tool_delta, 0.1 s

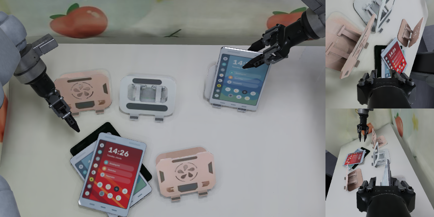R 209 1072 469, -70 70 -15, 16 36 92, 44. L -230 1181 328, 45 73 -51, 44 -68 -59, 39. Camera 1256, 0 95 30, 100 0 0

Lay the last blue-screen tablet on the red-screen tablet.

R502500498500501500456 L500500500500500500501
